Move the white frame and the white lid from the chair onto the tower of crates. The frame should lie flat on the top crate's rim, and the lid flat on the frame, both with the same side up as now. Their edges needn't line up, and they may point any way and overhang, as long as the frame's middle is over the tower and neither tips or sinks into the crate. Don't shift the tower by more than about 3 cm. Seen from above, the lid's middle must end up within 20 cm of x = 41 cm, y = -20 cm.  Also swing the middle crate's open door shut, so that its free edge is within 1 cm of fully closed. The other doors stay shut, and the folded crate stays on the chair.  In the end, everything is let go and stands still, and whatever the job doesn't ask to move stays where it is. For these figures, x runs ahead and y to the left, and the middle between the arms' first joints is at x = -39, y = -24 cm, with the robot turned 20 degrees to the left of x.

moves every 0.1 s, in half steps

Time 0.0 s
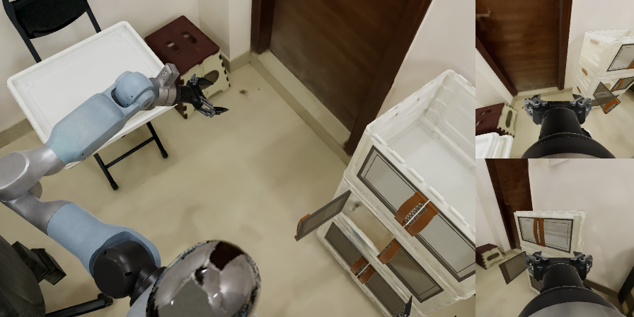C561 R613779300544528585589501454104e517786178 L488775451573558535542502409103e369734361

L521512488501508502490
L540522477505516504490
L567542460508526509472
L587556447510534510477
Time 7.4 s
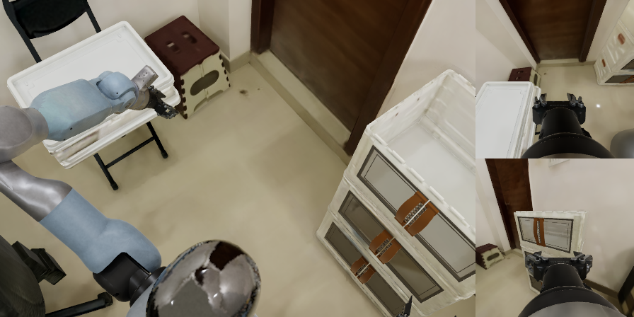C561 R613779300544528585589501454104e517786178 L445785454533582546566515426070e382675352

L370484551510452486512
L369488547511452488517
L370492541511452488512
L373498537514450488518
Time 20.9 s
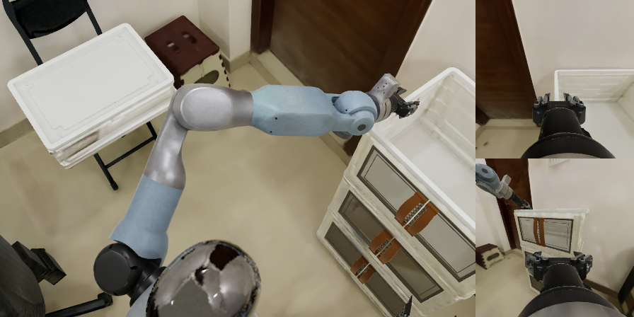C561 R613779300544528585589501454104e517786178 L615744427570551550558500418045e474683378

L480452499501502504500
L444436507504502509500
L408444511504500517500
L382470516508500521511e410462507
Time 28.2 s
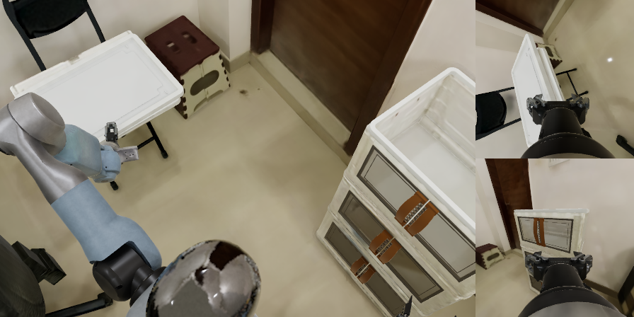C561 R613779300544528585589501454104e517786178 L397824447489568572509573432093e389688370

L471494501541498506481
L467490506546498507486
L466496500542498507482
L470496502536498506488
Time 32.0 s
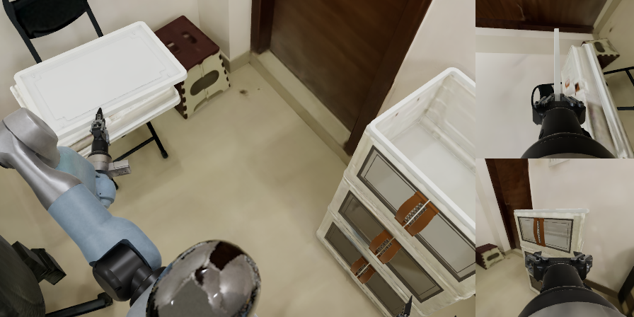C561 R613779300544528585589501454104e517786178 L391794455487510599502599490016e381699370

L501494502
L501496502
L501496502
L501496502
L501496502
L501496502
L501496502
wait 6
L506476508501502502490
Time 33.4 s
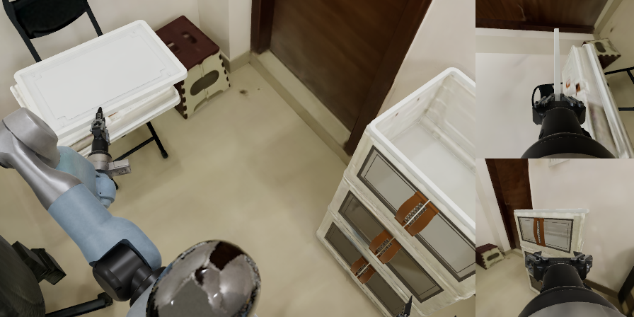C561 R613779300544528585589501454104e517786178 L391792455488509599502600491016e382698369

L513452518503504500490
L534424528504510499490
L552414529504514499490
L577404527504518499490
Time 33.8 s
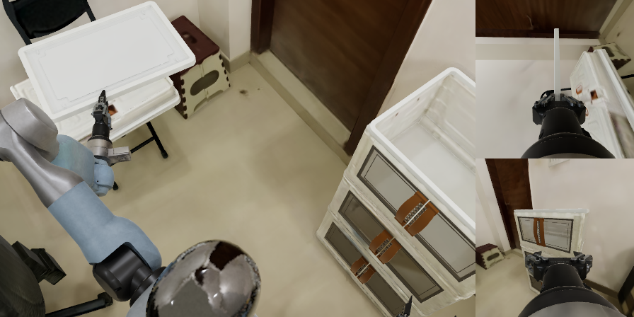C561 R613779300544528585589501454104e517786178 L399776461495505600500600495016e386686366

L590408520502520499490e515432463
L605416510502524499490e510442459
L608418505503524498490
L614430496502524499490
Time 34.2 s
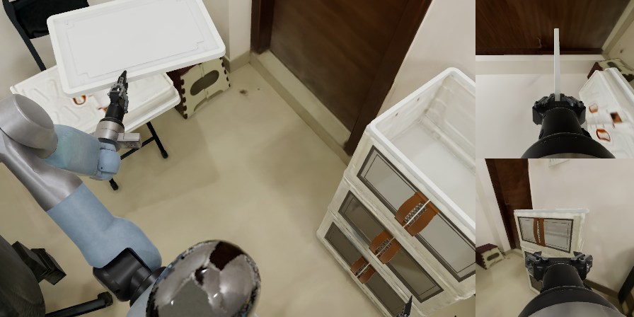C561 R613779300544528585589501454104e517786178 L420758464512503599499600497016e390674360

L620434490502526499490
L624444482500528497490
L626448478500526497490
L626454471499526498490
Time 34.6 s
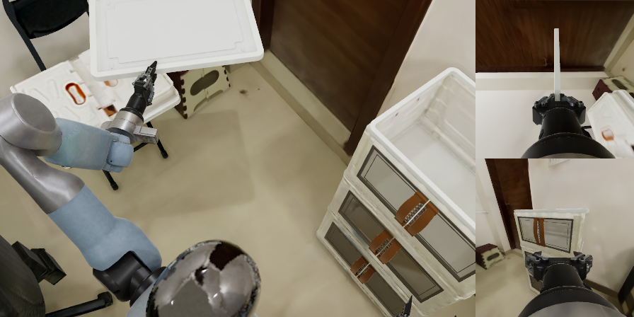C561 R613779300544528585589501454104e517786178 L445746460531502595499600498016e394666355

L627456465500528500490
L628460460499528498490
L628464457499528498490
L629468451499528498490
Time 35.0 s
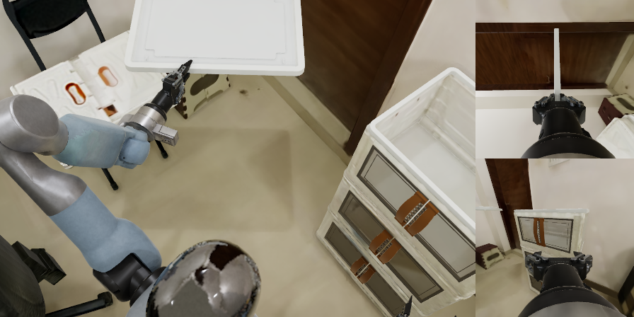C561 R613779300544528585589501454104e517786178 L471737453549501587499600499016e398662352

L628472450499528498490
L626480444499528498490
L625480442499526498490e504506512
L623486439498526501490e504508517
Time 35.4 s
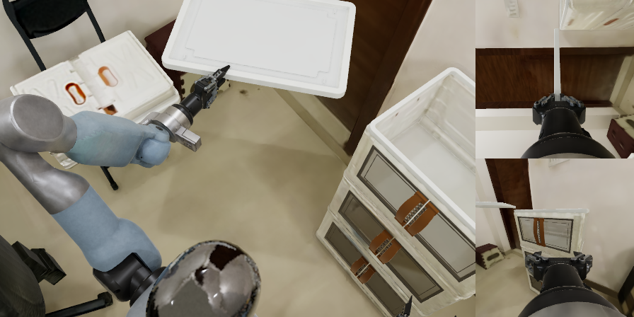C561 R613779300544528585589501454104e517786178 L496731442565501576499600500016e400661353

L624486436499528498490
L621488433499526498490
L620492431497526500490
L619496427497526500490
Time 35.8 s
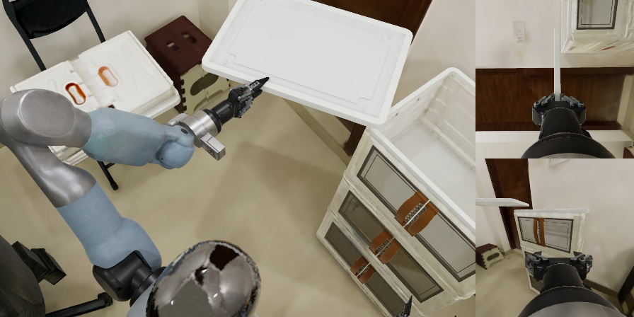C561 R613779300544528585589501454104e517786178 L521728428578500563500600500016e405662359

L618496425498526501490
L616498424498524501490e540512540
L614498423498524501490e544516542
L612500422497524500490
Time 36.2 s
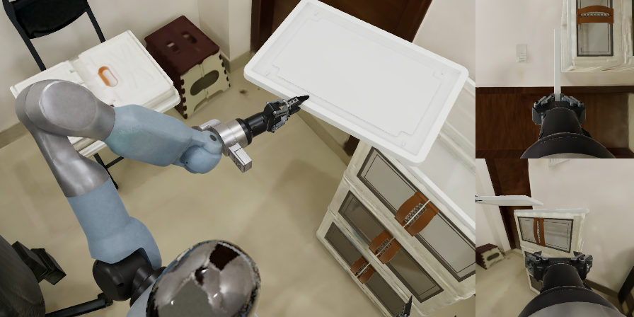C561 R613779300544528585589501454104e517786178 L542727414587501550499600500016e413664365

L611500421499522498490
L608504417499520498490
L607506416500522500490
L606508414498522501490
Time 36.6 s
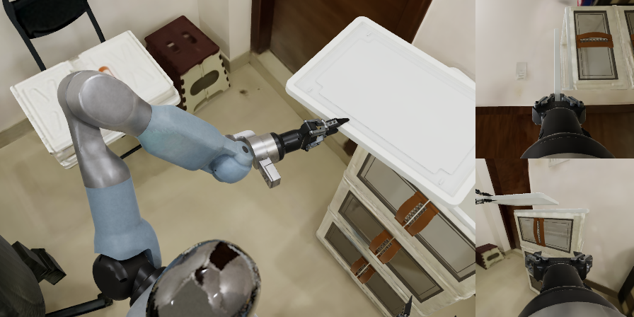C561 R613779300544528585589501454104e517786178 L567728395594501534499600500016e432664371

L604508415497518500490e582520526
L602514412499518498490e584526527
L599520411497518500490
L590526416498514501490
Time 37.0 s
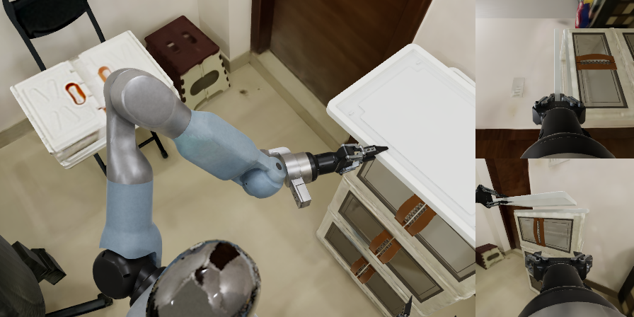C561 R613779300544528585589501454104e517786178 L588731376598501521499600500016e451668374

L583528420500510500490
L560534443499508498490
L541538464e549544522
L518538490e525542526
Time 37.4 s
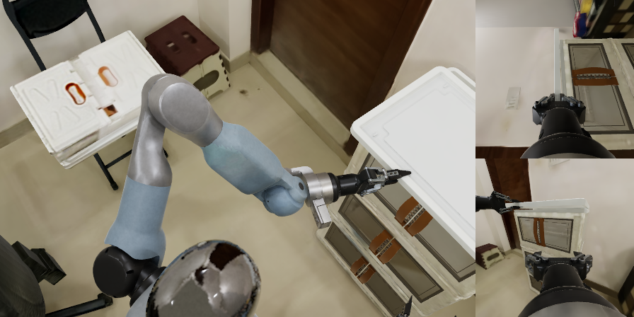C561 R613779300544528585589501454104e517786178 L599738365599501516499600500016e465673376

L504534499
L500518503
L499510506
L499504506
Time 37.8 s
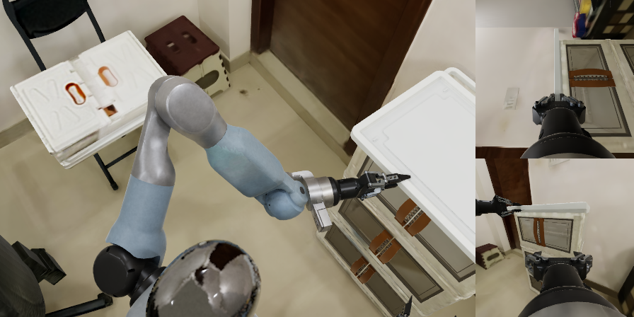C561 R613779300544528585589501454104e517786178 L599741364599500516500600500016e467676377

L499504506
L497504507
L496504505
L498504504
L498504504
L498504504
L498504504
L498504504
L498504504
L498502504
L498502504
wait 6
L500502500500500500535
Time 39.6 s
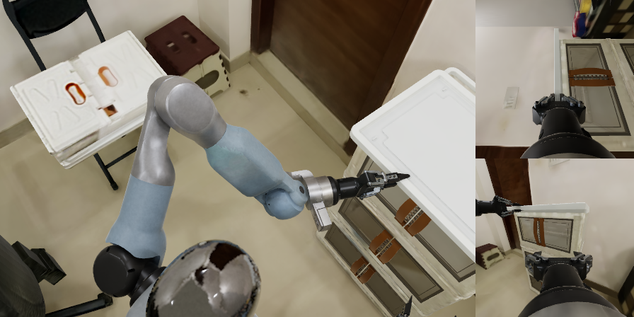C561 R613779300544528585589501454104e517786178 L599741365599500517500600500018e467677378

L500502500500500500535
L500502500498500501530
L500504500500500503512
L500504497
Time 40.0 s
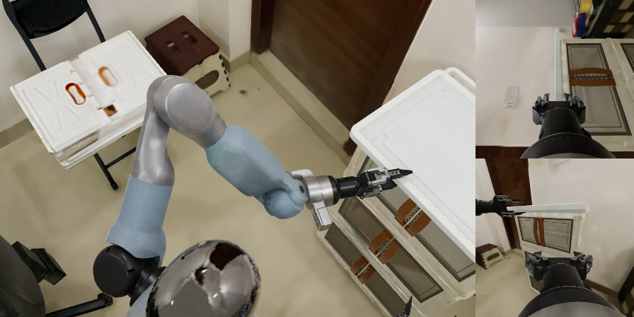C561 R613779300544528585589501454104e517786178 L599740365599500517500600500049e466676377

L500504497
L499506498
L499506498
L482506495
L463506492
